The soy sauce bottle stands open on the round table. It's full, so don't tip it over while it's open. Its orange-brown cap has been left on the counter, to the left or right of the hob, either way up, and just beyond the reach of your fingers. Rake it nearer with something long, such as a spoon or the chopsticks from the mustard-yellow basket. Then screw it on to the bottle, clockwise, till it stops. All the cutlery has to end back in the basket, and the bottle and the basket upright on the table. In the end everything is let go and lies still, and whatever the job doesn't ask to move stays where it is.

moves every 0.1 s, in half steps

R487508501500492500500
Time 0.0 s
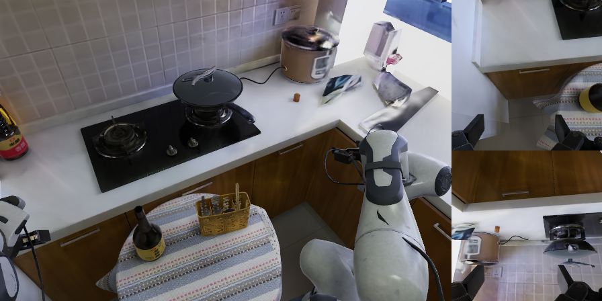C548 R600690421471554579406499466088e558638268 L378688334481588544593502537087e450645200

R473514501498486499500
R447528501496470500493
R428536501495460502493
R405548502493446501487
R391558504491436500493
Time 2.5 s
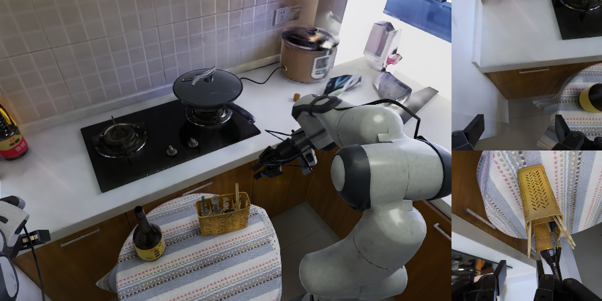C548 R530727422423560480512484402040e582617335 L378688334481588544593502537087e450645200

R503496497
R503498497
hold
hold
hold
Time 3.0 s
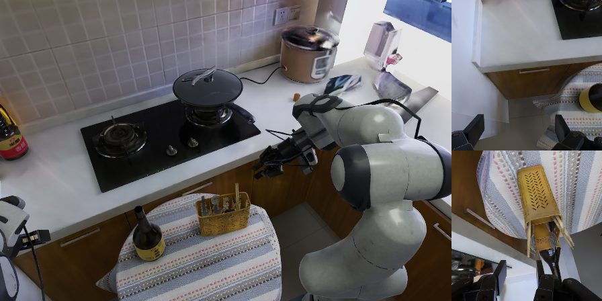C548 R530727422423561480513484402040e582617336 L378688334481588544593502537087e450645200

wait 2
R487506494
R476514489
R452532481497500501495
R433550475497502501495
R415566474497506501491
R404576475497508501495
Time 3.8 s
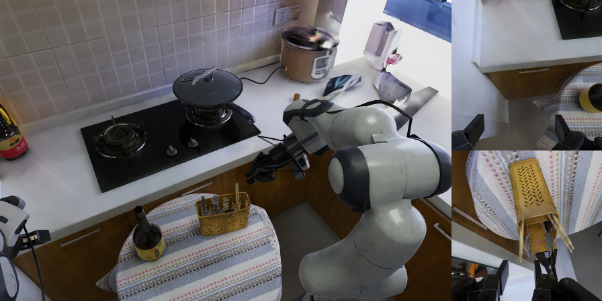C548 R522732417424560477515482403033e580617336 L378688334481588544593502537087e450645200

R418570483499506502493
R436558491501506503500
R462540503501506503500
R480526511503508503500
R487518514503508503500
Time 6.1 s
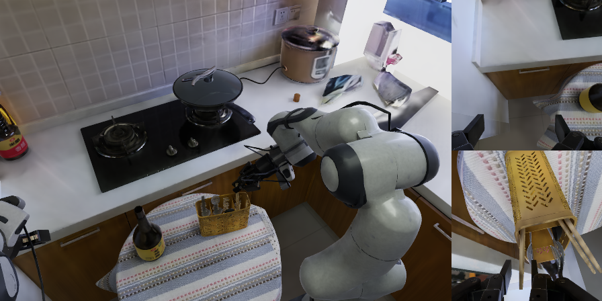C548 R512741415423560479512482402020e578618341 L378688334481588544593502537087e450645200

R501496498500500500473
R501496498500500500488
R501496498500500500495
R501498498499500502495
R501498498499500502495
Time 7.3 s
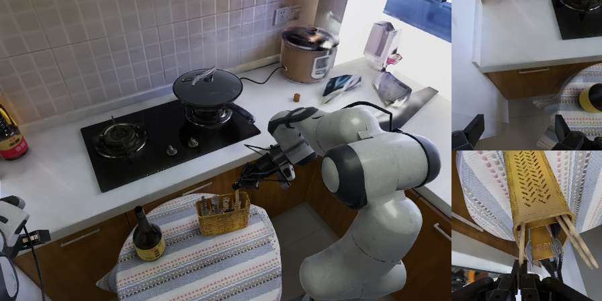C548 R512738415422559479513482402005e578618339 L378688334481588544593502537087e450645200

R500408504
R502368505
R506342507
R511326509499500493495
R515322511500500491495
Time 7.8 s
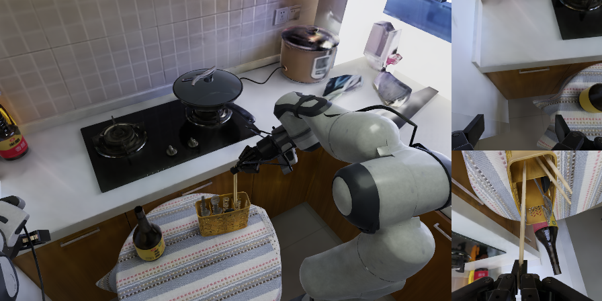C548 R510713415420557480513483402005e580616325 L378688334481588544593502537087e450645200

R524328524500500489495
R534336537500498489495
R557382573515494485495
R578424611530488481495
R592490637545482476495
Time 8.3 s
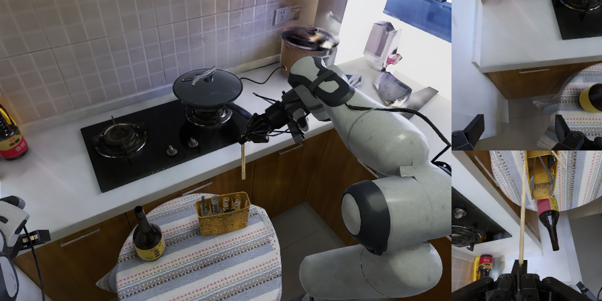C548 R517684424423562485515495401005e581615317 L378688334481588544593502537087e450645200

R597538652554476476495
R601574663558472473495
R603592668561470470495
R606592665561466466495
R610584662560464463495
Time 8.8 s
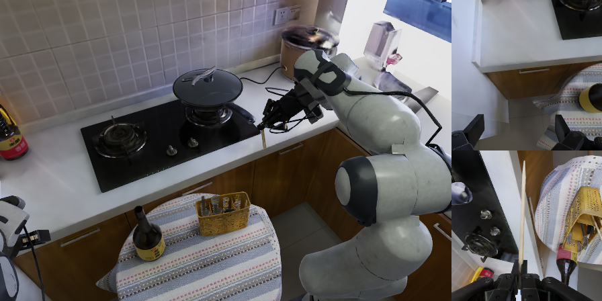C548 R536695448435576501533530410005e582616329 L378688334481588544593502537087e450645200

R614576658559460461495
R617570655560458459495
R621568652559454456495
R624568649556450453495
R628568646554448447495
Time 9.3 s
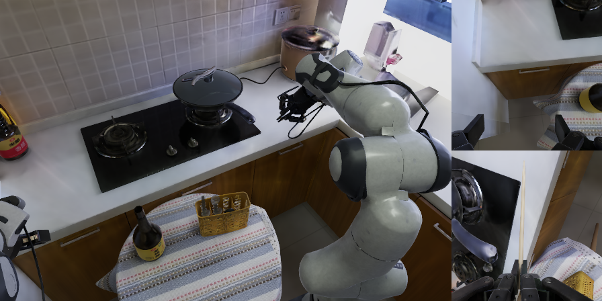C548 R558706471452586518564548440005e583619342 L378688334481588544593502537087e450645200

R630568647553444445495
R631566643549442443495
R630564641548440440495
R630560636543438438495
R626556630541436437495
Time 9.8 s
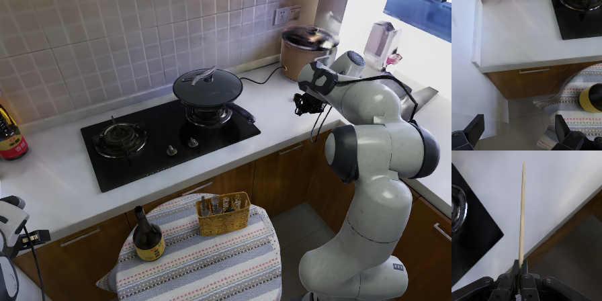C548 R582716492474591533593532484005e585624355 L378688334481588544593502537087e450645200

R621552626535434435495
R617550622534434434495
R613548616530434432495
R609546614528434432495
R604544607524434432495
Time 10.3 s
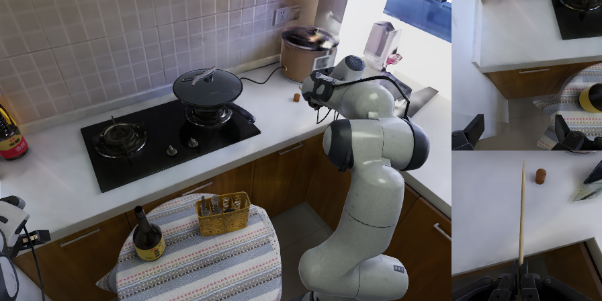C548 R604723509495589545596491528005e588631367 L378688334481588544593502537087e450645200

R598542605522434431495
R592540600519434432495
R584540596517436431495
R579550609518440434495
R573558622521446437495
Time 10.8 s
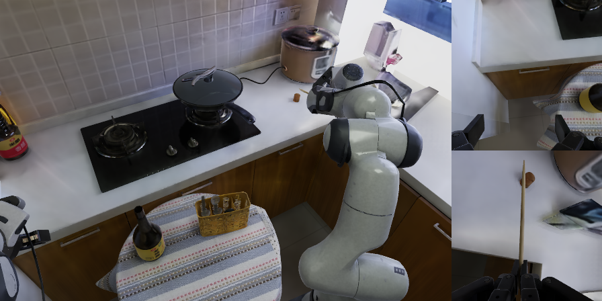C548 R622728522511582557565451558005e592641377 L378688334481588544593502537087e450645200

R560578647526462452495
R547596665530476467495
R534600666531486479495
R527598661531492485495
R521578636527494488495
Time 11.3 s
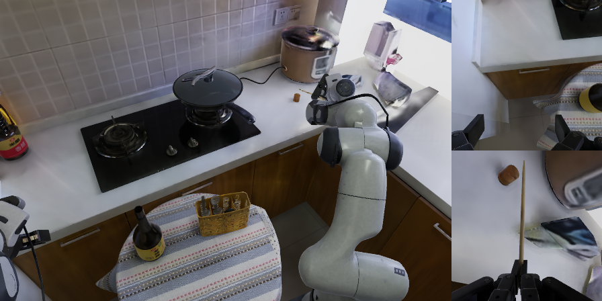C548 R629743543517571569549433556005e596663392 L378688334481588544593502537087e450645200

R518558613524496491495
R511534579518496493495
R507516553513496495495
R504508535509498495495
R501506522506498496495
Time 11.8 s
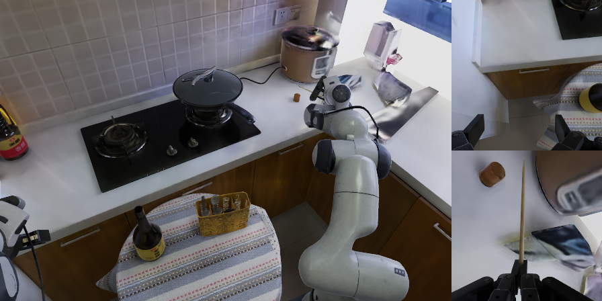C548 R631747554518565574547428551005e598680397 L378688334481588544593502537087e450645200

R499510517
R499516513
R500518511
R500514509
R499504508
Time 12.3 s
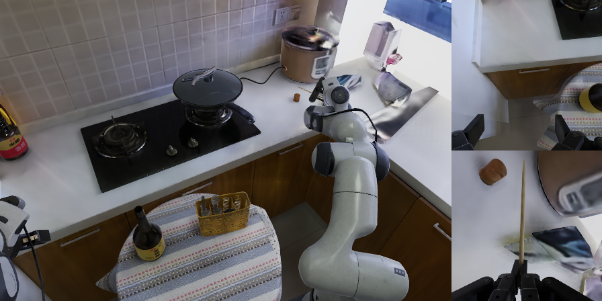C548 R632749555519564574545427552005e598683398 L378688334481588544593502537087e450645200

R498496505
R497492503
R496492500
R497496497
R497500497
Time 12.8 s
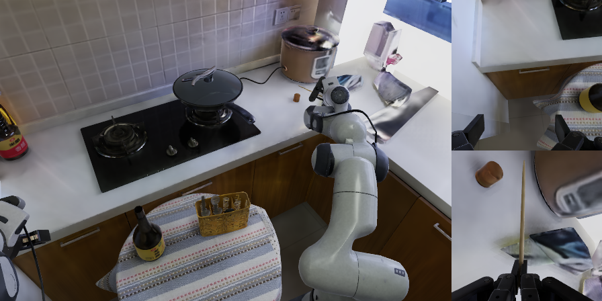C548 R631749556518563575546427550005e598685398 L378688334481588544593502537087e450645200

R500500496
R500500496
R500500496
R500500496
R498500495
R498500495
R498500495
R500500496
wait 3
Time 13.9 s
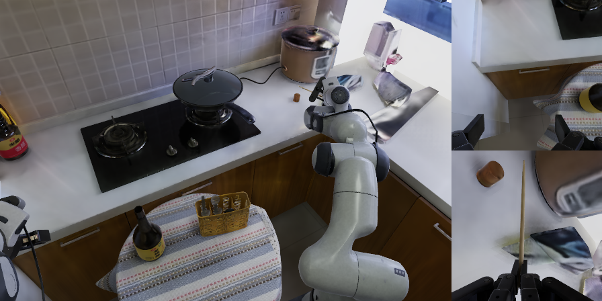C548 R631749555518564575546427551005e598684398 L378688334481588544593502537087e450645200

hold
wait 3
R497514501
R497526501
R496548498501504498495
R494564499
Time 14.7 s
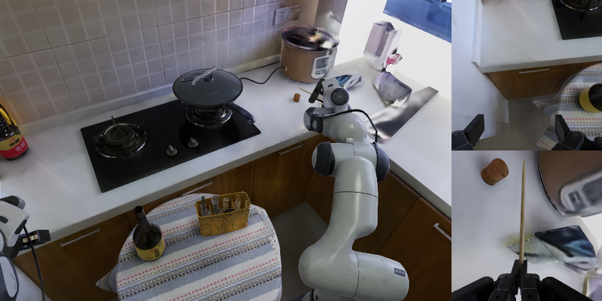C548 R631752554518564574547428551005e598684398 L378688334481588544593502537087e450645200

R488570497502506496495
R484568497502506496495
R478546495502500496495
R476522496502496496495
R486506502503480497495
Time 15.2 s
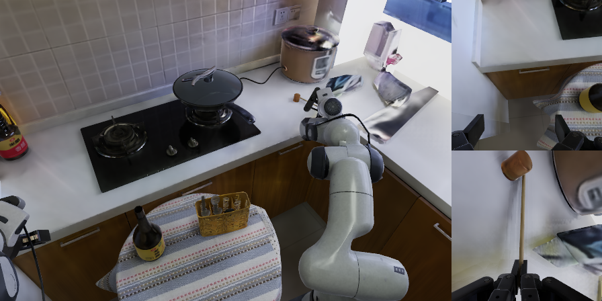C548 R627762553518564575546427551005e597688399 L378688334481588544593502537087e450645200

R495500511503466499495
R502498514500456500495
R515496515502452501495
R517500510502454501495
R514510504504454502495
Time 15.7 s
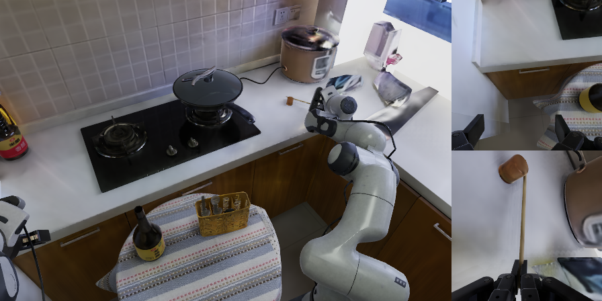C548 R623758554495564577530427562005e610689395 L378688334481588544593502537087e450645200

R504522495501456503495
R499528488501454503495
R491530465501466503495
R487528446498476504495
R478532420497488503495
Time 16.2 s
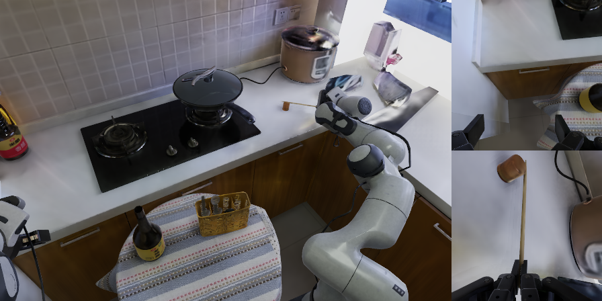C548 R620758550476562575515426566005e621691391 L378688334481588544593502537087e450645200

R469528403497492503495
R464522388496496500495
R465518377493498501495
R469518373490500502495
R474518370490500502495
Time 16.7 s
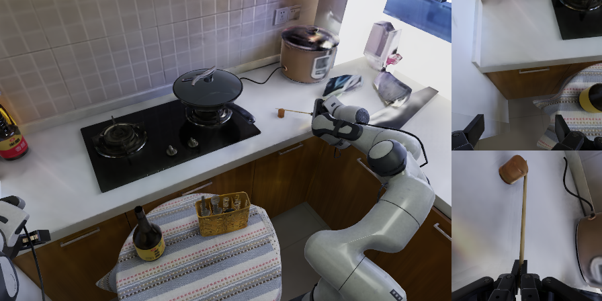C548 R611757536474560576513424564005e629678383 L378688334481588544593502537087e450645200

R479520370490502502495
R482518374490504502495
R481516376490504502495
R481514380491504500495
R486512384491506500495
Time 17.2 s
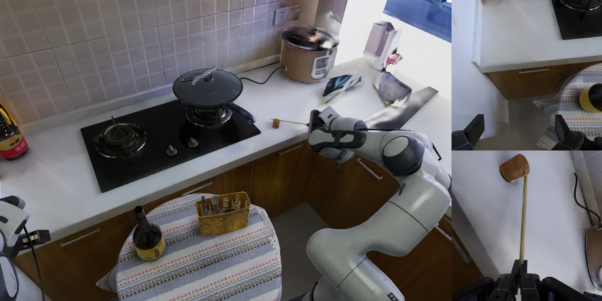C548 R602757517472561575512425565005e633666375 L378688334481588544593502537087e450645200

R488510388493506501495
R499510403493506501495
R509510421493506501495
R519510447493508501495
R524508471493508501495
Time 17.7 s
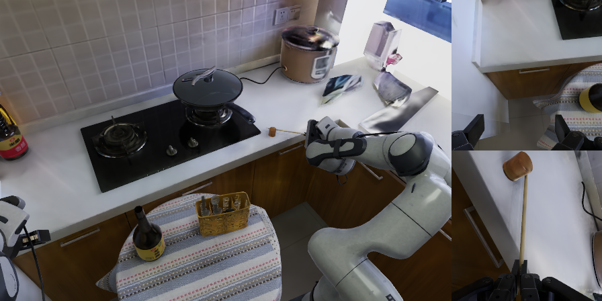C548 R597758502472562574511426566005e633658370 L378688334481588544593502537087e450645200

R527506488495508502495
R530506496495508502495
R531506499495508502495
R531508499495508502495
R529508498496506500495
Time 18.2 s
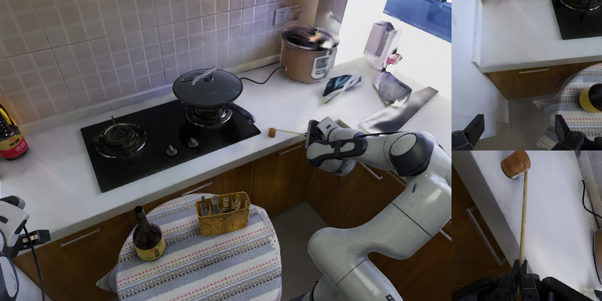C548 R599758501473562574513426567005e633656369 L378688334481588544593502537087e450645200

R521508498
R511506500
R504504502
hold
hold
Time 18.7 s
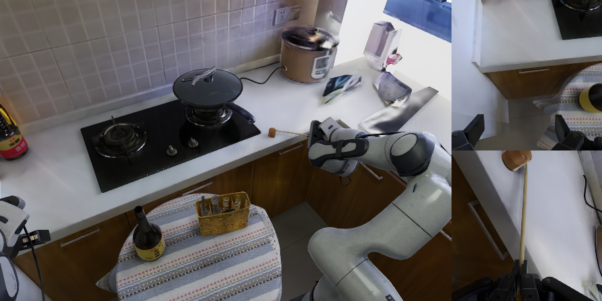C548 R601758501474563573513427567005e633656368 L378688334481588544593502537087e450645200

R498500504
R500500504
R498500504
R498500505
R498500504
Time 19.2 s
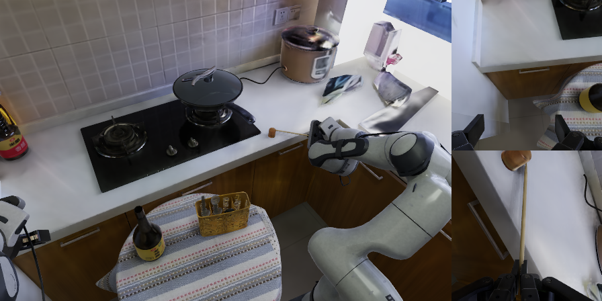C548 R601758501474563573514428568005e633656368 L378688334481588544593502537087e450645200

hold
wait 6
R500486504
R501472507
R501440507498504504495
R497410507495506507495
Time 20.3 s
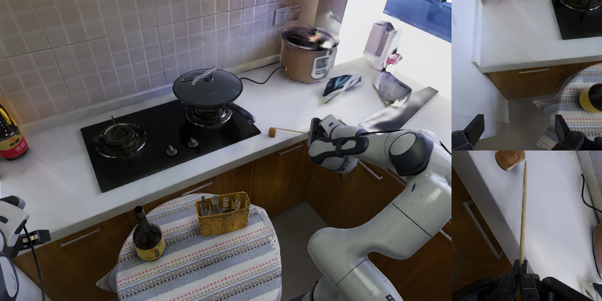C548 R601755503475563573514428567005e631653368 L378688334481588544593502537087e450645200

R488394488480522515495
R480388467465536524495
R470400443454548530495
R463416425449556532495
R459430410444560532495
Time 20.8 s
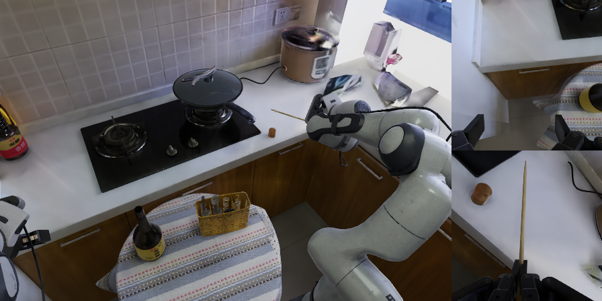C548 R596736500478575563544450575005e616636360 L378688334481588544593502537087e450645200

R461440406444564532495
R465444406444568532495
R470446410444570532495
R469446412444570532495
R467444417447570531495
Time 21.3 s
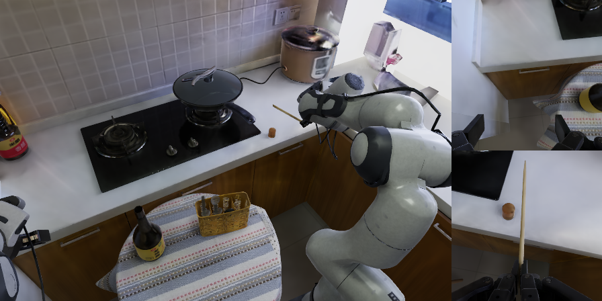C548 R585725483480590539580492559005e595622349 L378688334481588544593502537087e450645200

R462440422449572532495
R457438424450574533495
R453436424451574531495
R451434424452574529495
R445432421451576526495
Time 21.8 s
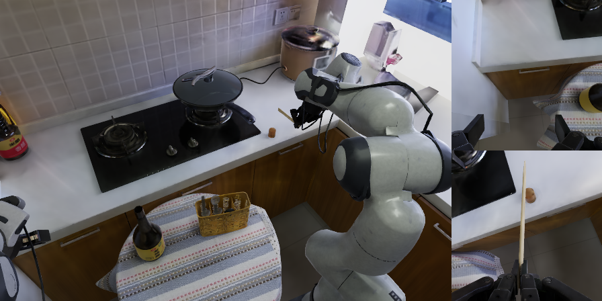C548 R572713468473595518596525514005e584618340 L378688334481588544593502537087e450645200

R443432420451578526495
R440432419452578525495
R439432416451578522495
R435436414449576521495
R433438414446574522495
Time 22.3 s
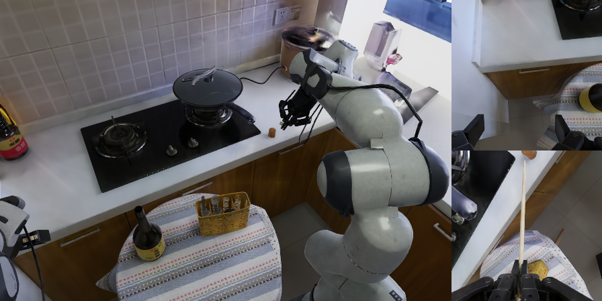C548 R555699451461592502583536458005e574617332 L378688334481588544593502537087e450645200

R429444414445572521495
R427448413442572522495
R423454411439570523495
R420460410437568524495
R415470405433564523495
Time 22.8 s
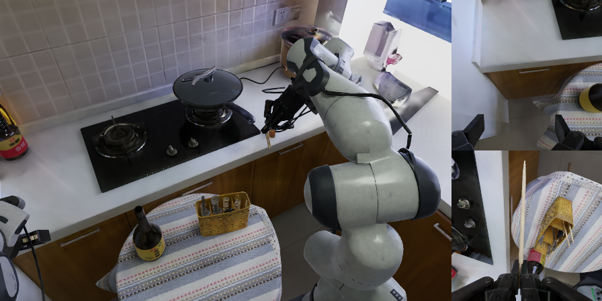C548 R537688436445582488554524420005e568617325 L378688334481588544593502537087e450645200

R411476404430562524495
R412486407431560522495
R414492407433558523495
R440532428447548516495
R464570447460538511495
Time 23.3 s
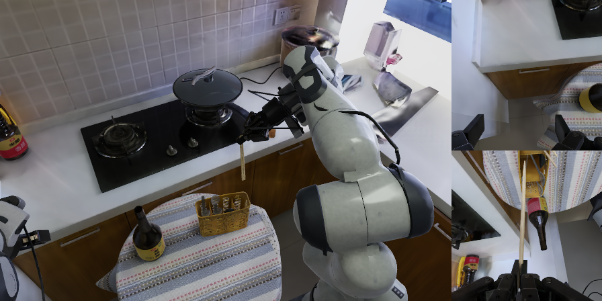C548 R513683416425561476522489403005e561618316 L378688334481588544593502537087e450645200

R495584472477526503495
R512582492487520499495
R518558508495516498495
R518538514497512497495
R515526515500508496495
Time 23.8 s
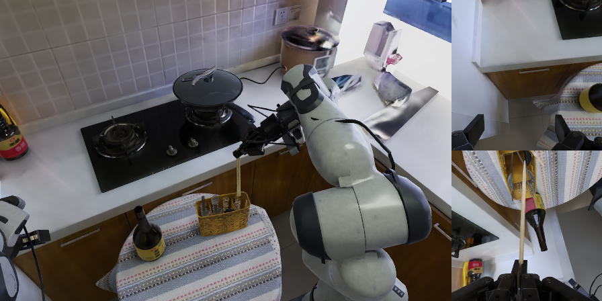C548 R512691412422558476516482403005e560619313 L378688334481588544593502537087e450645200

R515520515502508496495
R514520517502508496495
R515520515502508496495
R512518512500506496495
R510514507
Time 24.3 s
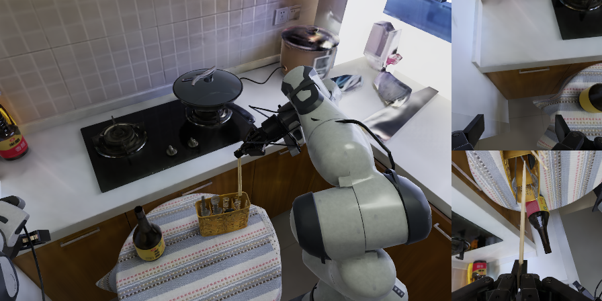C548 R513693414422559479513482402005e560619313 L378688334481588544593502537087e450645200

R507508505
R505504502
R504500502
hold
hold
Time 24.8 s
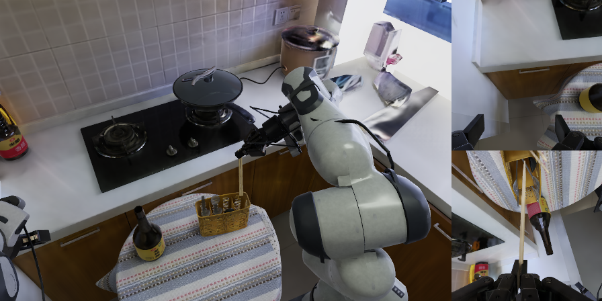C548 R514694414422559480512482402005e559619313 L378688334481588544593502537087e450645200

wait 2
R500510500
R500520500
R500546500
R503568499
R501592498
R501608498
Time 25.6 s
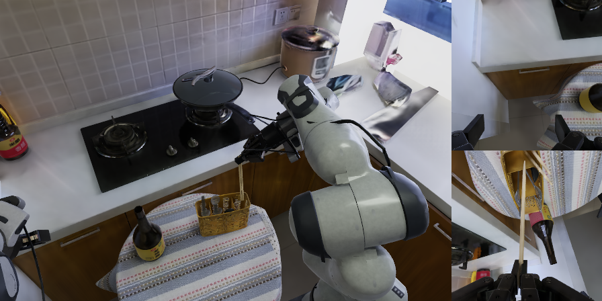C548 R514704414424561481510482402005e560618315 L378688334481588544593502537087e450645200

R500620500499496506495
R498626499499496508495
R496628500499496508495
R494628499499496508495
R492608499499494508495
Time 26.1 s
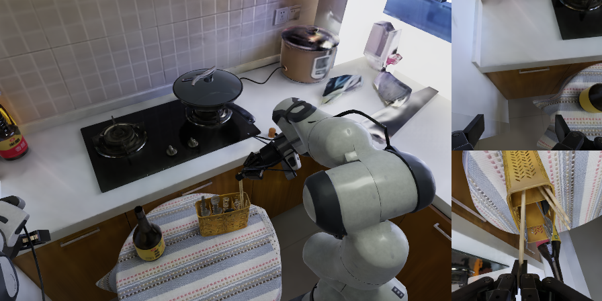C548 R515727414424562481509482402005e568617326 L378688334481588544593502537087e450645200

R492592499499494508495
R493570497499494508495
R495558496499494506495
R495540491500492504495
R496526489500492500495
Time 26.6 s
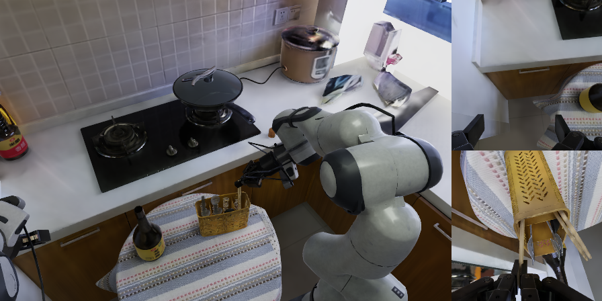C548 R514737416421559482509481402005e576617337 L378688334481588544593502537087e450645200

R497518488500490500495
R497514488501492498495
R496512489501492498495
R496512489503492499495
R497510492502492501495
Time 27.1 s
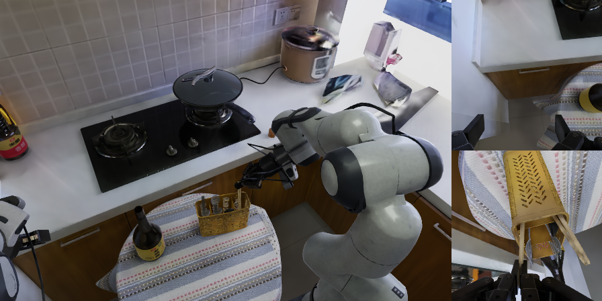C548 R514738415422559480511482402005e577618338 L378688334481588544593502537087e450645200

R496508494
R496506498
R497502501
hold
R498496504
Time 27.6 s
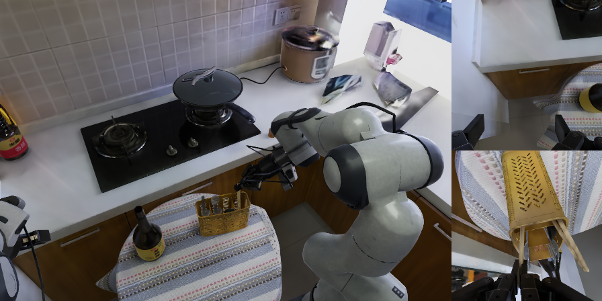C548 R513739414422558479513482403005e579618340 L378688334481588544593502537087e450645200

R500496504
R501496503
hold
hold
hold
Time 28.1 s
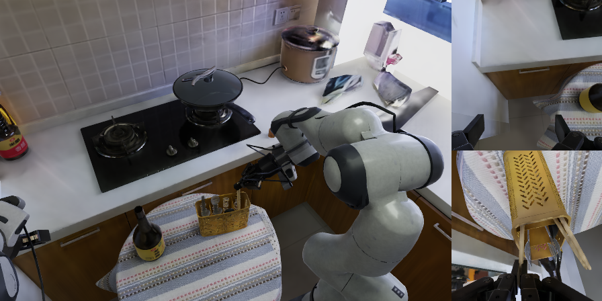C548 R513739414422558479513482402005e579618340 L378688334481588544593502537087e450645200

hold
hold
hold
R501500498499500497527
R501500498499500497527
R514490502499502497527
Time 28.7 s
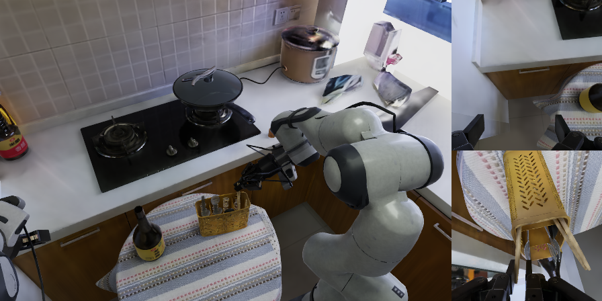C548 R514739414422559479513482402022e579618340 L378688334481588544593502537087e450645200

R530478507498502499516
R557460519501498498505
R580444527503494497500
R602440556512478492500
R616444580523462488500
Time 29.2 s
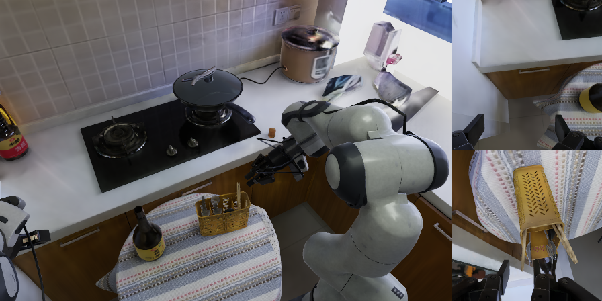C548 R527734419426563476520486403032e581618340 L378688334481588544593502537087e450645200

R617456606530446487507
R610466623535434491507
R602478635536428494511
R599488642536424498500
R588496648536422498508
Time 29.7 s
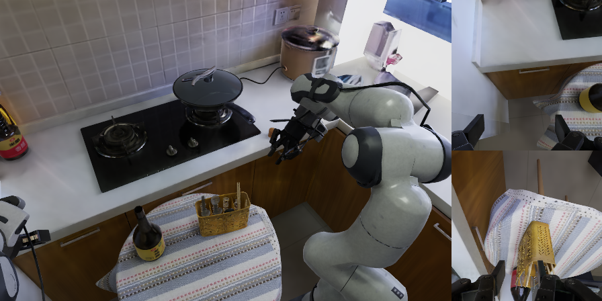C548 R551728441451581467558502418043e593624353 L378688334481588544593502537087e450645200

R579502653537420496500
R559508657536418492508
R544514662537418490505
R520524666537418490509
R506534669537418490505
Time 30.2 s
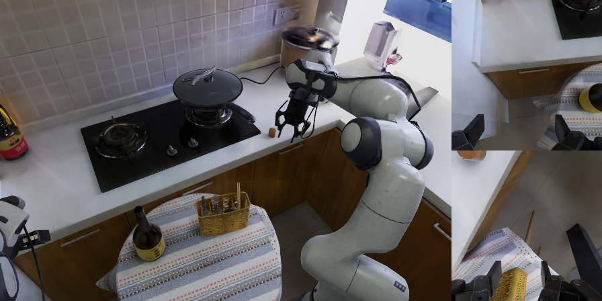C548 R565731470479594472591509461054e598638373 L378688334481588544593502537087e450645200

R485546668537420490509
R472554667535422491505
R463556652530432491508
R461556642528440495500
R466548616522452499505
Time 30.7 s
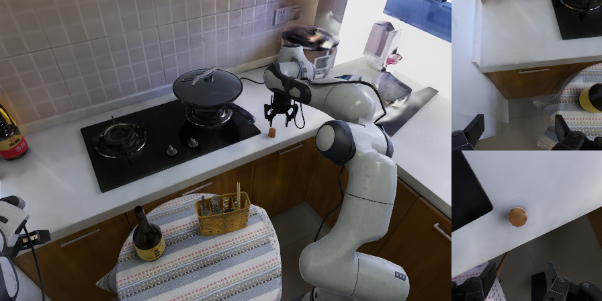C548 R561739497499599488600502506064e590655389 L378688334481588544593502537087e450645200

R474538593517462501500
R484524561510476502500
R490514537507486505500
R493508521502492505500
R497506512502494505500
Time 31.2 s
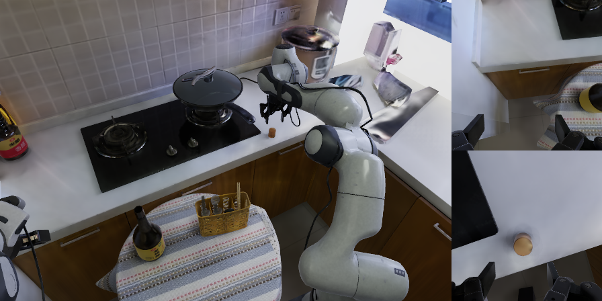C548 R560742506501600494599500517066e585663393 L378688334481588544593502537087e450645200

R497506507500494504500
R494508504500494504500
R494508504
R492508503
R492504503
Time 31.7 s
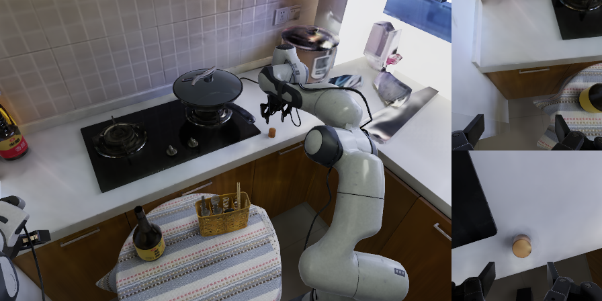C548 R560743507501600494598500520066e585664394 L378688334481588544593502537087e450645200

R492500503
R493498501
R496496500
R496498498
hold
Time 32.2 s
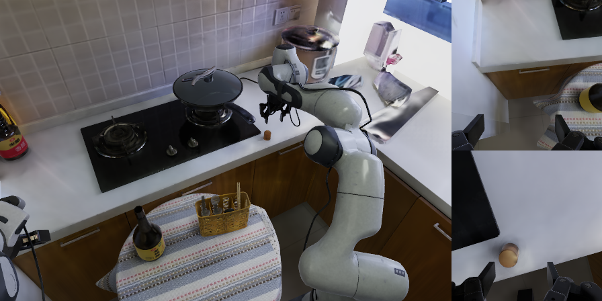C548 R559743507500600494598501520066e585665394 L378688334481588544593502537087e450645200

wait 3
R492508492500504500500
R487516485500508500500
R472534474498514499492
R464548462498518499492
R469556460498516499490
